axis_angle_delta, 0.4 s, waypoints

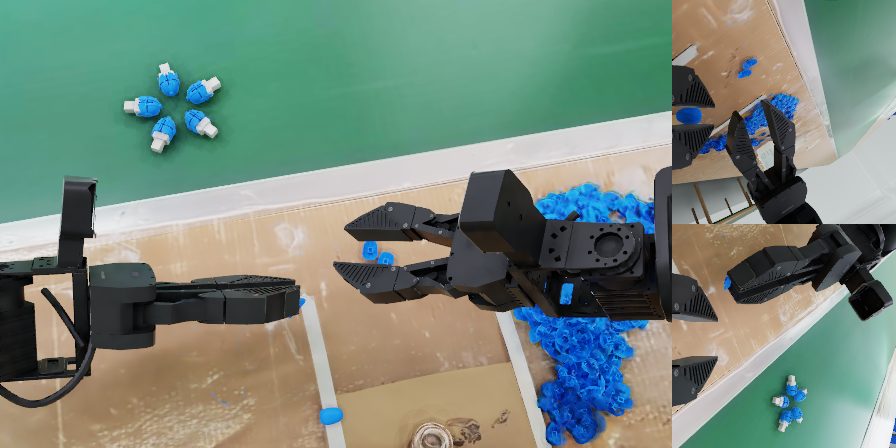R 377 -33 90, 37 73 -58, 89 -46 -1, 34. L 346 43 89, -5 -95 -31, -58 -22 78, 16. Camera 151 31 768, 35 -7 -93, -19 -98 0

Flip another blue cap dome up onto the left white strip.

right position: 0.7 -2.4 -1.0; rotation: -0.90 0.43 0.02 19.7; gripper: 3.3
left position: -3.6 -1.4 -1.9; rotation: 0.46 -0.76 -0.45 25.6; gripper: 0.9
